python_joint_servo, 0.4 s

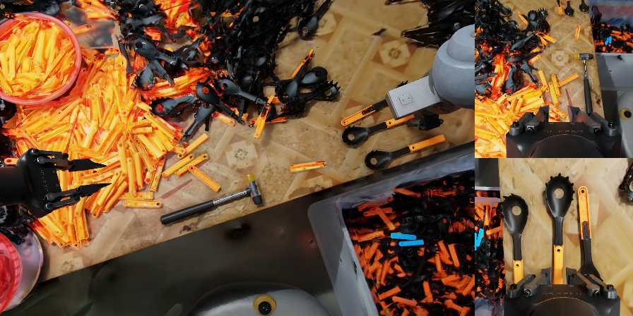R joints 36 76 -122 54 41 -3 -48, 618 -264 20, 6 -16 -98, 94 34 0, 22. L joints -76 -32 140 -92 -71 -2 43, 471 299 172, 20 -54 -82, -94 -34 0, 29. Camera 407 82 736, 17 0 -99, 1 -100 0
right.servo_j([0.637, 1.324, -2.137, 0.938, 0.724, -0.051, -0.846])
right.gripper.move(0.022)
left.servo_j([-1.318, -0.562, 2.446, -1.612, -1.239, -0.034, 0.750])
left.gripper.move(0.029)

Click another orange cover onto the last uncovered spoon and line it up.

right.servo_j([0.753, 1.269, -2.070, 1.085, 0.741, -0.116, -0.880])
left.gripper.move(0.030)
